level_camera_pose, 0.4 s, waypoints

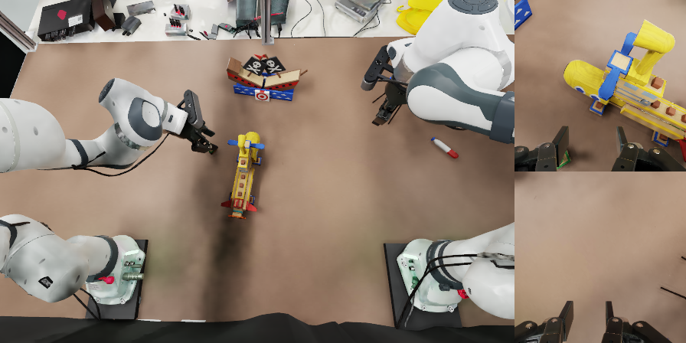R 332 656 383, 0 100 0, 56 0 83, 38. L -185 777 372, 55 84 1, 25 -15 -96, 56. Camera 946, -4 95 32, 100 4 0
R583664346500600500556500583038 L454694343555584501525485404056

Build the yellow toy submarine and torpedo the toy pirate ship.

L439715348518597518570500429056
